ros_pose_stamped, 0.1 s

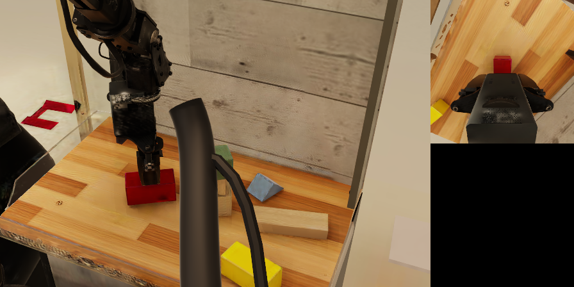R 294 33 56, 0 1 -100, 85 52 0, 46. Camera -144 -227 453, 75 30 -59, 37 -93 0
pose: {position: {x: 0.2938, y: 0.0329, z: 0.0560}, orientation: {x: -0.489, y: -0.872, z: -0.002, w: 0.004}}
gripper: {position: 0.0462}

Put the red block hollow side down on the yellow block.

pose: {position: {x: 0.2938, y: 0.0327, z: 0.0558}, orientation: {x: -0.489, y: -0.872, z: -0.002, w: 0.003}}
gripper: {position: 0.0459}
